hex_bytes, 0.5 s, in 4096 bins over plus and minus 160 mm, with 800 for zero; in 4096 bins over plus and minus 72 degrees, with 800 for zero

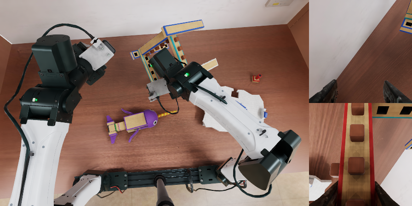R 75 574 287, 7 87 49, -39 -43 81, 31. L -187 433 308, 5 54 84, 62 64 -45, 45. Camera 786, 0 95 32, 100 0 0

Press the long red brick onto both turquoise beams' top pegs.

80D9597A27DD938A94FFF800800800800800800874
